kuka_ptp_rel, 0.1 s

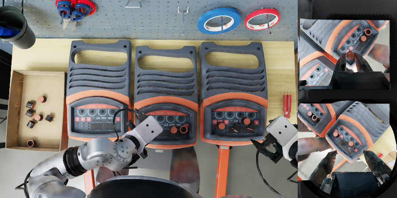R joints -8 -110 68 -5 62 -27 19, 142 -298 158, 36 39 -85, 73 -69 -1, 69. L joints -17 35 -48 -40 -62 65 45, 138 15 130, 35 -39 -85, -76 -65 -1, 20. Camera 153 0 855, 10 2 -99, 3 -100 -2

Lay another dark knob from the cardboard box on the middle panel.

R: GRIP(70.3)
L: PTP_REL {A1 -0.49, A2 -0.97, A3 -0.22, A4 0.52, A5 -0.36, A6 0.80, A7 0.52}
L: GRIP(15.6)
